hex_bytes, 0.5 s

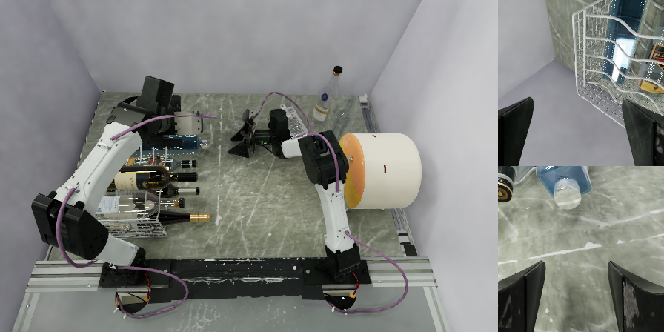R -30 889 639, -99 13 5, 7 14 99, 59. L -249 670 562, -3 75 66, 3 66 -75, 86. Camera 931, 3 85 52, 100 -4 0

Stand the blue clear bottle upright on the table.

7538189077F38087FC4E1800800800800800800005
